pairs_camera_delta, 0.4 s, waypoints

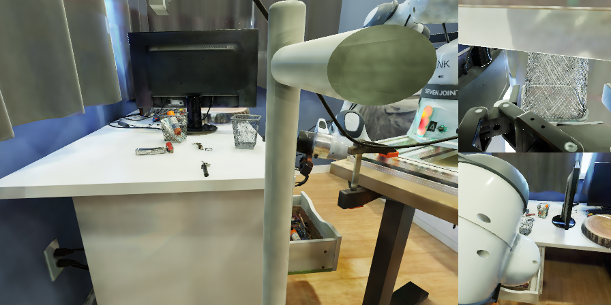R 122 -64 849, -96 -20 20, -26 31 -92, 88. Camera 250, 0 -95 -31

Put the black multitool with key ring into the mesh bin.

position x=+15 y=-51 z=-20 rotation rx=+28.6 ry=-19.1 rz=-10.7
